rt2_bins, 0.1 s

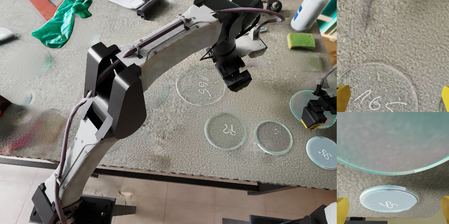R 281 -394 37, -36 -1 -93, 6 -100 -1, 93. L 413 -113 92, 20 -33 -92, -89 -46 -3, 93. Camera 30 8 556, 45 9 -89, 11 -99 -4

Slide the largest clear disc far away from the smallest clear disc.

0 128 128 128 128 128 128 1 133 128 124 125 128 130 1
